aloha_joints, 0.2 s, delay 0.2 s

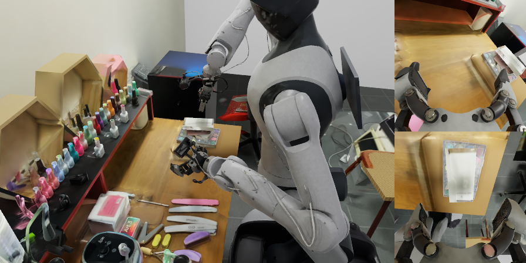R joints -110 60 110 -130 68 31 20, 348 -207 188, 26 4 -97, 14 -99 0, 121. L joints 113 -53 -72 -132 48 8 -9, 351 116 150, 83 -50 -26, -39 -84 38, 121. Camera 88 950 890, 19 -79 -58, -97 -23 0
[1.965, -0.933, -1.264, -2.297, 0.834, 0.135, -0.164, 1.00, -1.917, 1.040, 1.912, -2.267, 1.194, 0.536, 0.347, 1.00]

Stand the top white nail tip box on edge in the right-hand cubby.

[1.965, -0.933, -1.264, -2.298, 0.834, 0.135, -0.164, 0.66, -2.029, 1.064, 1.918, -2.219, 1.183, 0.521, 0.281, 0.84]
